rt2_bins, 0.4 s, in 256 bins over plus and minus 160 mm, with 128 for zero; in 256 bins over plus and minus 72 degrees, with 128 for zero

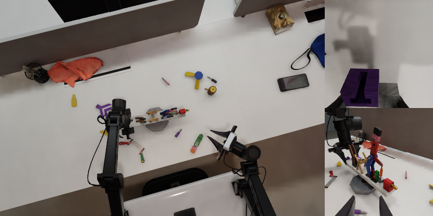R 286 -203 205, 70 71 -6, 71 -70 -1, 28. L 450 149 71, -1 -17 -99, 100 -5 0, 51. Camera 277 27 1353, 16 -4 -99, -26 -97 0

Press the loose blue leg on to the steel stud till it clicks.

0 128 128 128 128 128 128 172 128 129 128 128 128 128 64
